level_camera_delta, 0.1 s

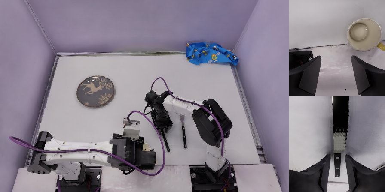R 87 968 379, 1 100 -1, 96 0 26, 31. L -79 806 223, -5 82 57, 99 11 -8, 57. Camera 980, -1 85 52, 100 1 0

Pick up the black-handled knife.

R500500500500500500469 L500500500500500500501
